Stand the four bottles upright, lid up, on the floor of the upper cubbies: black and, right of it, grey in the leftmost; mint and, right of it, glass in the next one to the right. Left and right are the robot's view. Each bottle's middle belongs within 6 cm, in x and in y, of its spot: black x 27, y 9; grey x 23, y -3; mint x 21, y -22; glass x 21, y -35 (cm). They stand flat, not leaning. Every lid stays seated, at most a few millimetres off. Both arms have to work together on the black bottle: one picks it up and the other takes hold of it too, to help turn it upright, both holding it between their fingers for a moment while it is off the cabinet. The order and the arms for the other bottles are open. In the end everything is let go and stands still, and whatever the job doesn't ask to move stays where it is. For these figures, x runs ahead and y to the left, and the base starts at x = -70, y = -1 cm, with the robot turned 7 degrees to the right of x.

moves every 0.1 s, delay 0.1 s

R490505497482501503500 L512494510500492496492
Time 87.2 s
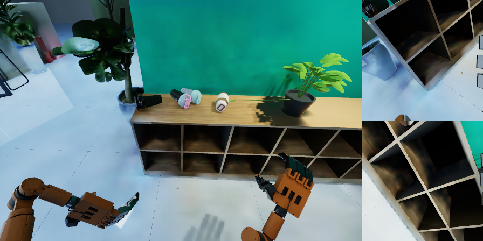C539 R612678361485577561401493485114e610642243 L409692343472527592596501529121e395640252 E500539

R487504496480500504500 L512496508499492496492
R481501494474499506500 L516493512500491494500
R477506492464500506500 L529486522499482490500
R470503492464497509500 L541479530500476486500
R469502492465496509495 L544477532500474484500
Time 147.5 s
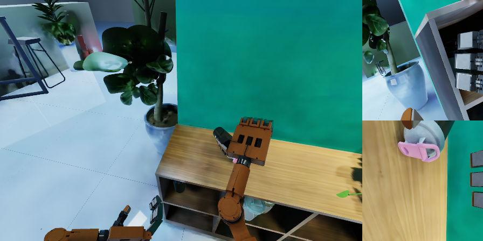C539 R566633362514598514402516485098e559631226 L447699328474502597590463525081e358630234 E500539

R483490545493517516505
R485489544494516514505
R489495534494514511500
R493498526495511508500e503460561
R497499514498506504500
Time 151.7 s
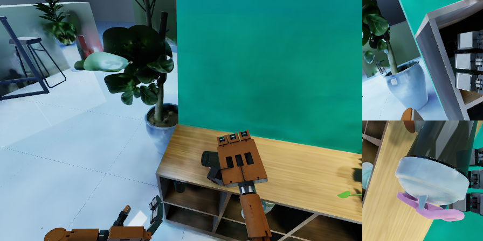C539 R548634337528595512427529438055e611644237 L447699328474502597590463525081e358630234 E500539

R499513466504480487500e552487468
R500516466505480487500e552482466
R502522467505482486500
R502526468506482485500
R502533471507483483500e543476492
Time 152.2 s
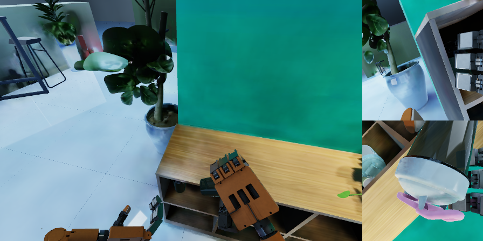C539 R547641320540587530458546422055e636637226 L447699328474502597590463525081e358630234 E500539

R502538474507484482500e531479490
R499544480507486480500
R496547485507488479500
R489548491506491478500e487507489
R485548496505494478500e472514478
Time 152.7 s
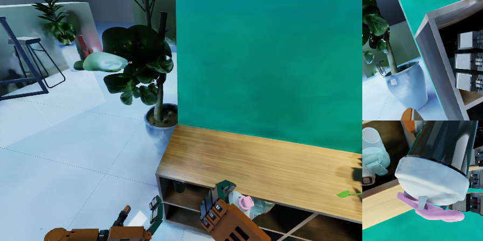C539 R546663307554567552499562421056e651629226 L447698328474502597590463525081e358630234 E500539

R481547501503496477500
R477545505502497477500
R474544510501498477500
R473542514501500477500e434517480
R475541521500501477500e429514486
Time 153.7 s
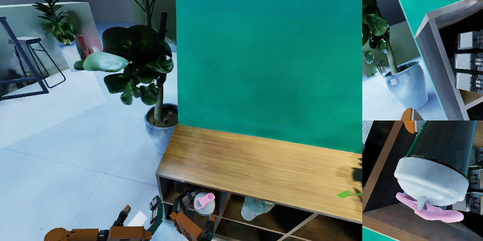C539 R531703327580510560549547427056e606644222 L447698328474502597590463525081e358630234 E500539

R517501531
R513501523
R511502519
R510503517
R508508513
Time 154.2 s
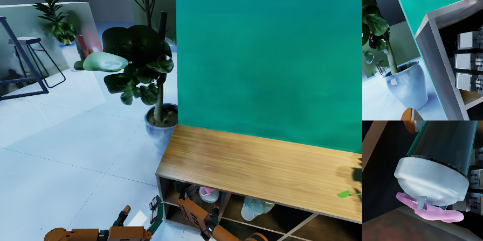C539 R539705341580510560549546426056e613644236 L447698328474502597590463525081e358630234 E500539

R505512508
R502508504
R500501502
hold
hold
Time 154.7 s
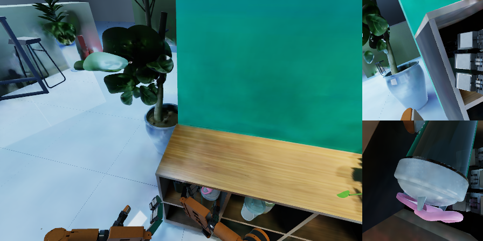C539 R541708344580509560550547427055e615644242 L447698328474502597590463525081e358630234 E500539

hold
R501500499500500500515
R501500499500500500515
R501500499500500500515
R502500498500500500512
R496500489
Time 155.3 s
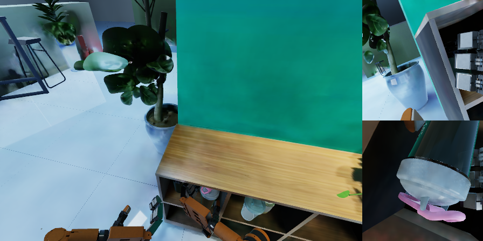C539 R541708344580509560550547427079e615644242 L447698328474502597590463525081e358630234 E500539

R490499481
R484499472
R480499464
R478498460
R478499458
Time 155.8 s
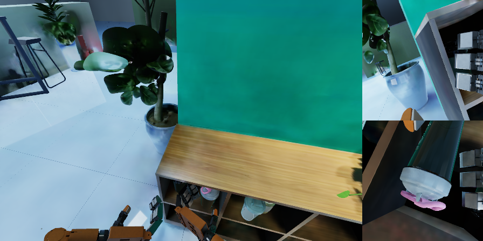C539 R534707331580509560550547427082e609644228 L447698328474502597590463525081e358630234 E500539

R491492462
R504485465
R514483475
R521485486
R514492494
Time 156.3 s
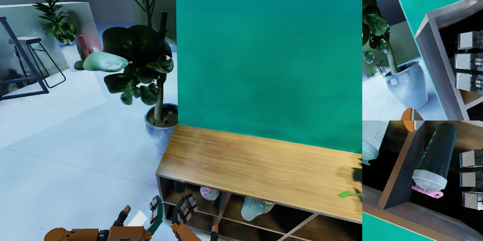C539 R533701314580510560549547427082e607641211 L447698328474502597590463525081e358630234 E500539

R504499498
hold
hold
hold
hold
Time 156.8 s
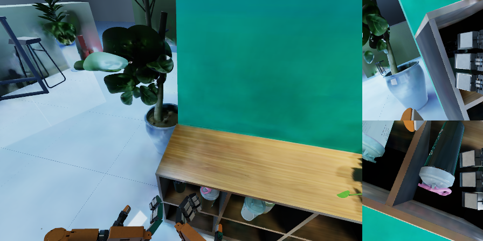C539 R536699314580509560549547427082e610640208 L447698328474502597590463525081e358630234 E500539

hold
hold
hold
hold
hold
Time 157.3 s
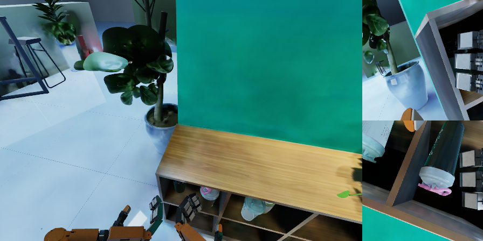C539 R536699314580509560549547427082e610640208 L447698328474502597590463525081e358630234 E500539

hold
hold
hold
hold
hold
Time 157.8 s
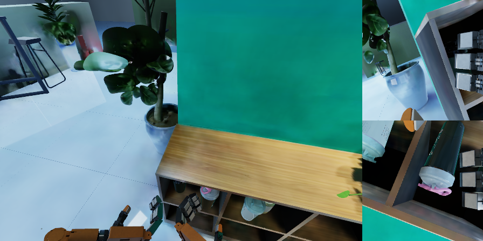C539 R536699314580509560549547427082e610640208 L447698328474502597590463525081e358630234 E500539

done
